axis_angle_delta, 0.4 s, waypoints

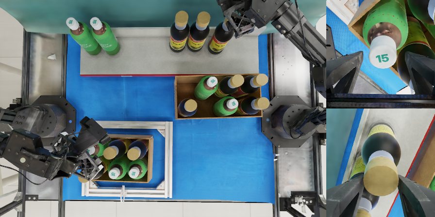R 293 -178 282, 5 -17 -98, -94 -34 1, 35. L -98 255 208, 0 1 -100, -67 -75 -1, 48. Camera 3 2 870, 6 2 -100, 0 -100 -2

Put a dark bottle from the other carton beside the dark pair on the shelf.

right position: 0.0 0.0 -0.2; rotation: 0.63 -0.48 -0.61 0.5; gripper: 5.4
left position: 0.0 0.0 -1.7; rotation: -0.15 0.89 0.43 0.6; gripper: 0.3
